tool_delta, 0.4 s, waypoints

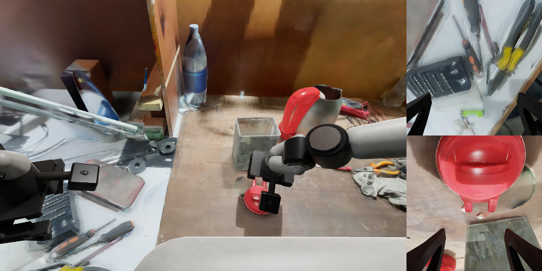R 179 492 315, 7 95 29, -97 0 25, 62. L -288 376 161, -5 100 -1, 25 0 -97, 89. Base. Camera 557, 0 72 70, 100 0 0

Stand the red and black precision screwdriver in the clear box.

R499502543499501497501 L500500500500500500501 B500500500
